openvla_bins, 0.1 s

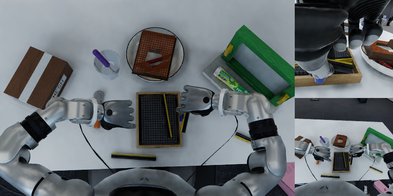R 115 35 898, -13 34 93, 98 21 6, 13, tips 8 -79 134, 6 -105 133, 13 -74 87, 27 -78 83, 40 -81 75. L -70 73 867, 0 30 95, 100 -2 1, 26, tips -4 76 133, -6 115 132, 5 79 82, 19 82 79, 34 82 75. Camera 947, 0 -25 -97

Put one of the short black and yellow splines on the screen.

116 127 129 128 127 121 0 128 128 128 128 128 128 128 128 128 128 128 128 128 128 128 128 128 128 128 128 128 93 128 128 128 128 128 128 128 128 128 128 128 128 128 128 128
